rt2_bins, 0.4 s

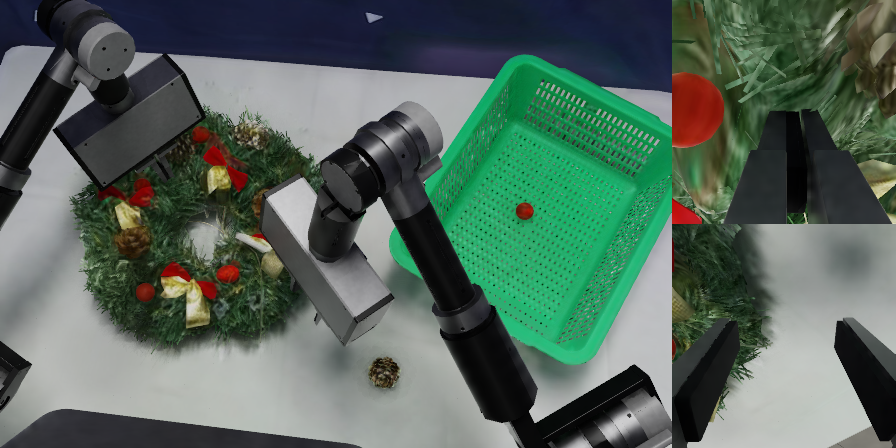R 328 17 126, -5 13 -99, -74 -67 -5, 39. L 489 221 58, -11 -17 -98, 71 -70 5, 0. Camera 76 -42 974, 38 4 -92, 11 -99 0

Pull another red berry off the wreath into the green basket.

0 135 144 126 128 128 128 137 128 128 128 128 128 128 255
